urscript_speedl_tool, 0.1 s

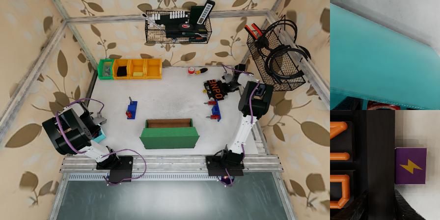R 401 812 603, -6 94 34, 99 0 17, 24. L -464 793 276, -13 96 -23, 86 0 -50, 44. Camera 840, -3 87 49, 100 4 0

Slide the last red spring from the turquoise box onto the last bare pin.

speedl(in_tool([0.000, 0.000, 0.000, 0.00, 0.00, 0.00]), a=5) # right
rq_move(255) # right
speedl(in_tool([-0.005, 0.000, 0.001, 0.00, 0.00, 0.00]), a=5) # left
rq_move(132) # left
